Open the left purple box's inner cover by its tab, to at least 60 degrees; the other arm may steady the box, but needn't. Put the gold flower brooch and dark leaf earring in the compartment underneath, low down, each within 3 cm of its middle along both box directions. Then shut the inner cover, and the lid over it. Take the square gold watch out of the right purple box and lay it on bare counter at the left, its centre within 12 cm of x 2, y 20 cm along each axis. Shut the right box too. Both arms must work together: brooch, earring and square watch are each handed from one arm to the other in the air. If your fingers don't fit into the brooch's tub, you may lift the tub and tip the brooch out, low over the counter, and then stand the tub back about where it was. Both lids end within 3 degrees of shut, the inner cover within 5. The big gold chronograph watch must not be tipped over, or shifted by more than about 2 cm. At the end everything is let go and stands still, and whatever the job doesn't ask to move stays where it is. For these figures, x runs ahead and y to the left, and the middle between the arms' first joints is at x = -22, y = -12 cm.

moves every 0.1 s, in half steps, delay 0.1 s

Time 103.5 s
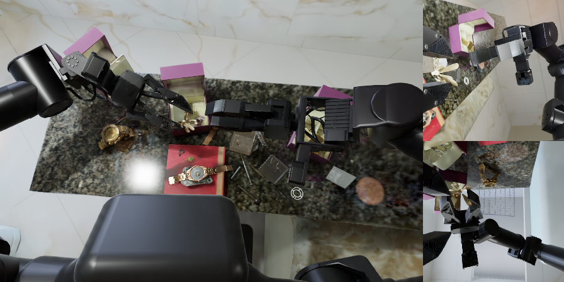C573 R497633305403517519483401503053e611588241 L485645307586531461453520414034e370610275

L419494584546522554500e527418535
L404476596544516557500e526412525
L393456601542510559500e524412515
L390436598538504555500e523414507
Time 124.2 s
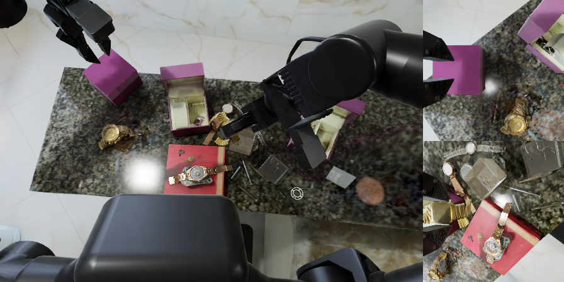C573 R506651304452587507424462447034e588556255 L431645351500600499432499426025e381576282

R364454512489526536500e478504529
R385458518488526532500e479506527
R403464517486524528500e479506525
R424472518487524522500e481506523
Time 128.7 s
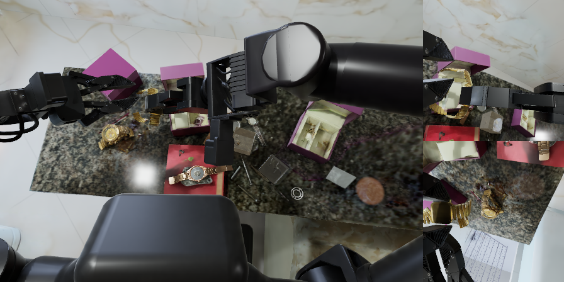C573 R468637311427566517432429482034e581558264 L458633319569559542523537410025e353592232

L509506505
L509504505500498500500
L507504505
L508504501
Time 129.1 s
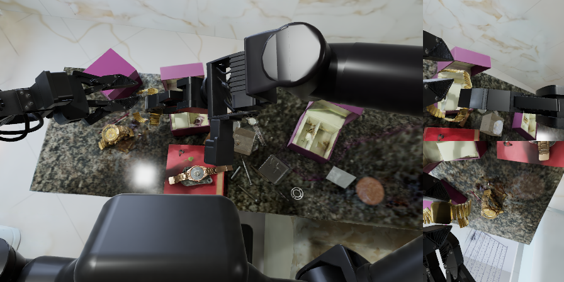C573 R468637311427566517432429482034e581558264 L459634321569559543524537410025e353593234

L508504501
L506504503
L506504503
L505504503
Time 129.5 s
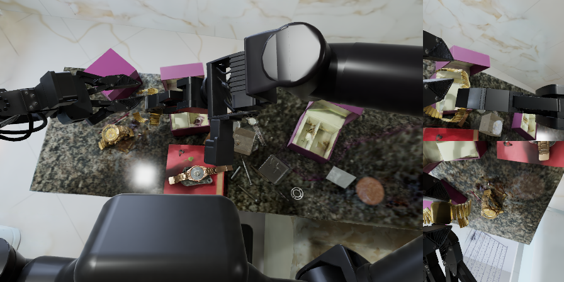C573 R468637311427566517432429482034e581558264 L460635321569559543524537410025e353594236

L504504501
L504504501
L505504503
L505504503
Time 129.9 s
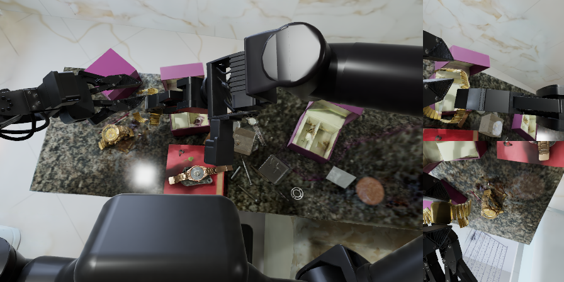C573 R468637311427566517432429482034e581558264 L460636321569559543524537410025e353594237

L505502503
L505502503
L505502503
L505504503
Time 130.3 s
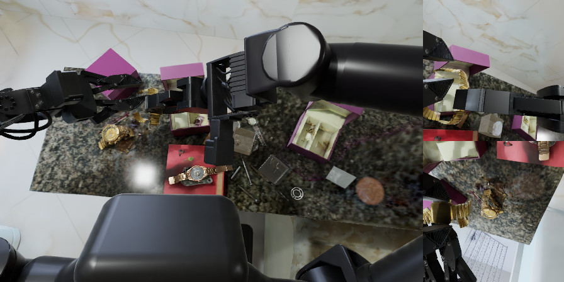C573 R468637311427566517432429482034e581558264 L461636322569559543524537410025e353595238

L504504501
L502502502498500500494
L502500500500500500494
L504496499500500500488
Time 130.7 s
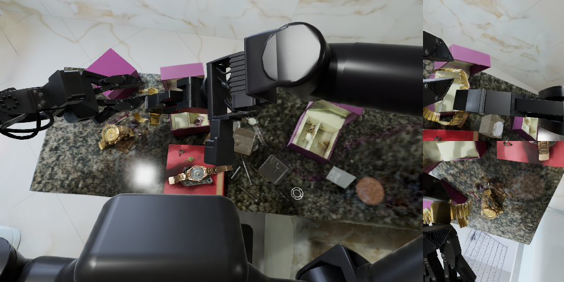C573 R468637311427566517432429482034e581558264 L461637322569559543524537410023e354596239

L502498500500500500488
L502496502502502500490
L500498502500500500492
L498502500498500500494
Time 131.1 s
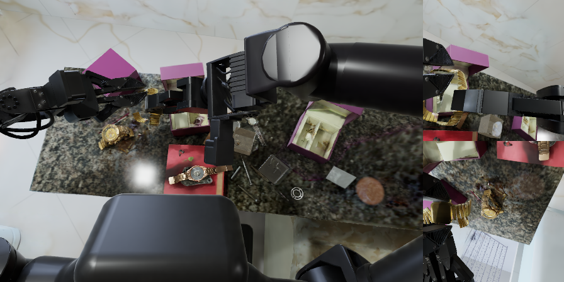C573 R468637311427566517432429482034e581558264 L462637322569559542524537410009e354596239

L500500500500500500495
L502498500502500500495
L502498500500500500495
L500500500500500500495
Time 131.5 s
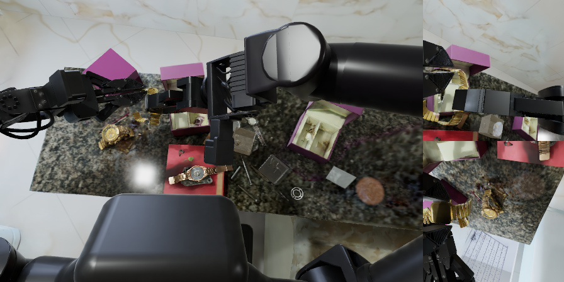C573 R468637312427566517432429482034e581558264 L462637322568559543524537410007e354596239

L502498500500500500504
hold
hold
hold
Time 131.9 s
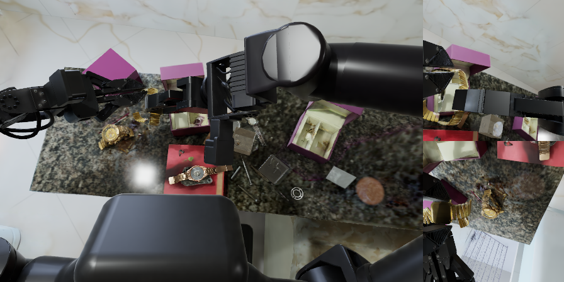C573 R468637312427566517432429482034e581558265 L462637322568559542524537410007e354596240

R500502500500500498516
R500502500500500498516
R500500502500500500513
R501498504500502500505
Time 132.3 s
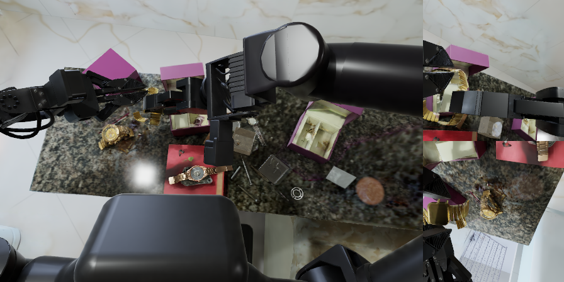C573 R467637311427566516432429482046e581557265 L462636322569559543524537410007e354596240

hold
hold
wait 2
R512490496
R522480495
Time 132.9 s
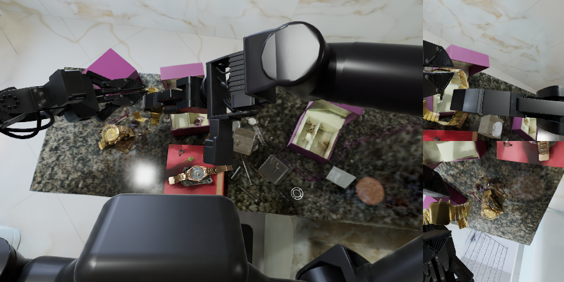C573 R468637311427567517431429482049e581557264 L462636322568559543524537410007e354596240

R531462494
R535452493
R522466499
R507488505
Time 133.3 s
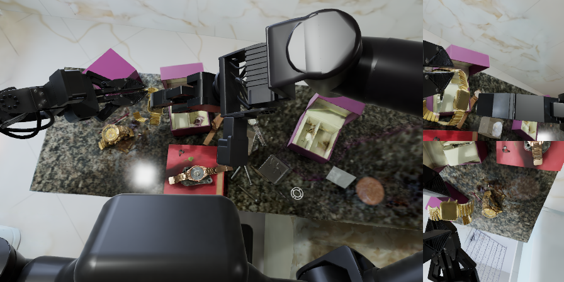C573 R473630310427567516431429482049e585556259 L462636322568559543524537410007e354596240

hold
hold
L470522500495498507500e498492484
L388570493481486527500e497472450
L287614475462470548500e500450411
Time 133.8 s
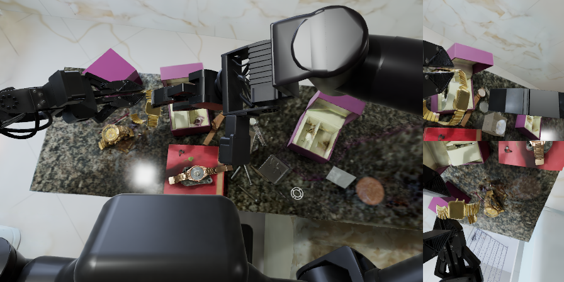C573 R474629310427566517431429482049e586556258 L457640321565564541523535409007e354594237

L219616437447456558500e509432390
L208586400445448554500e521426386
L252546384451452541500e529434399
L340518411467466525500e523454434
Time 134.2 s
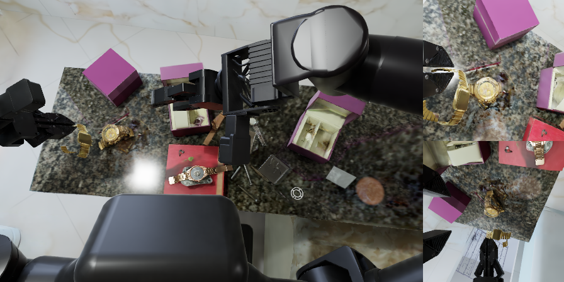C573 R474629310427566517431429482049e586556258 L405661306526593524540513409007e355583219

L432504461487484510500e512480472
L485500490496496503500
hold
hold
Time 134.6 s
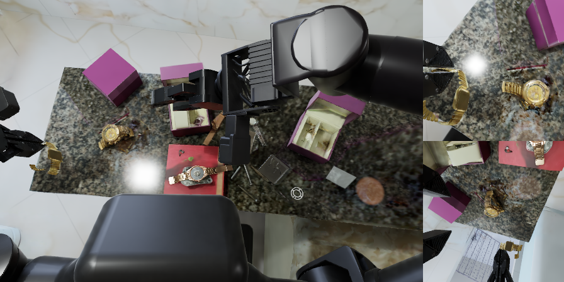C573 R474629310427566517431429482049e586556258 L391662298516597517549507413006e358578211

hold
hold
R509504507500502498500e502502500
R532514526495508493500e502504502
R566526552490516485500e503506504
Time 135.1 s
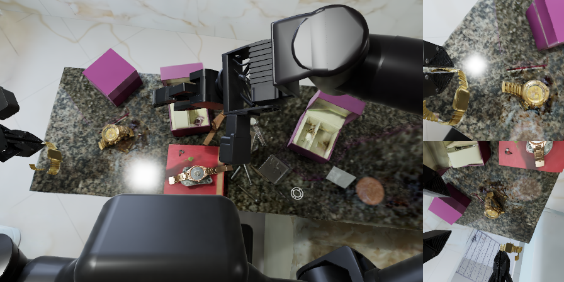C573 R476630311429568517430430484049e586556258 L391662298516597517549507413006e358578211

R599536573485522478500e503506506
R630542581482528472500e501508506
R658544581480532468500e503510508
R681542572477532467500e503512508
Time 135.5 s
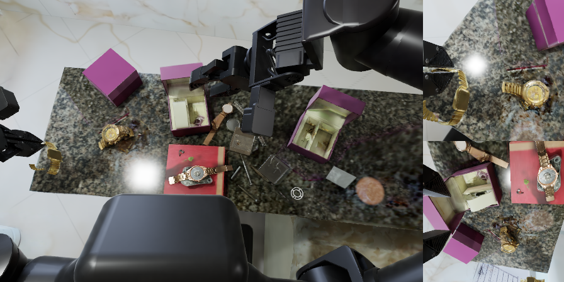C573 R498638324445582518418444504049e586558259 L391662298516597517549507413006e358578211

R696534560475530467500e501512510
R706524543477530467500e501512510
R707514526479528466500e503512508
R701500511481524466500e503512508
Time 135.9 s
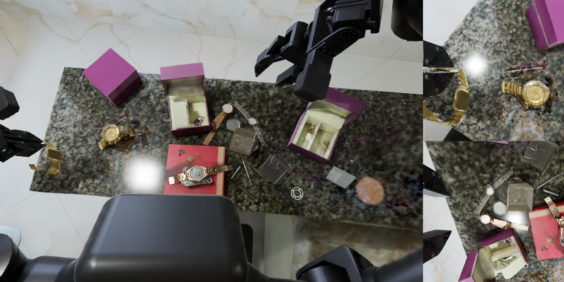C573 R539644334471595511410469530049e587560261 L391662298516597517549507413006e358578211

R686492501486520468500e503512508
R660484492488516471500e503510506
R633482486489512477500e501508506
R599484488494510483500e501506504
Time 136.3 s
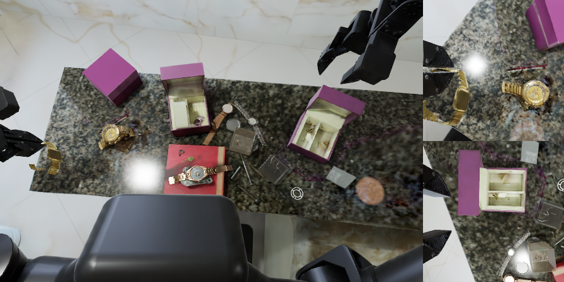C573 R575642333493600502410493543049e588562262 L391662298516597517549507413006e358578211

R562490494496506488500e502502500
R522494497e500502500
hold
hold
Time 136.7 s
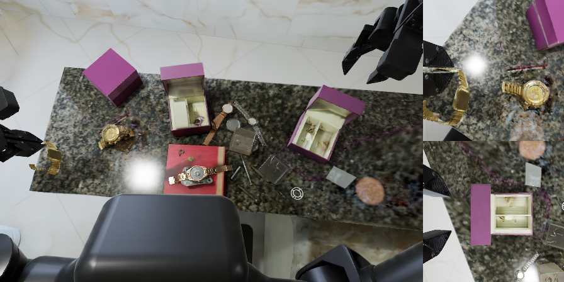C573 R585640331500600500412500547049e588563263 L391662298516597517549507413006e358578211

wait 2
R498512498500500500494 L500508500
R498524498500500500494 L500514500
R497528496500500502488 L500518500
R497530496500500502488 L500518500
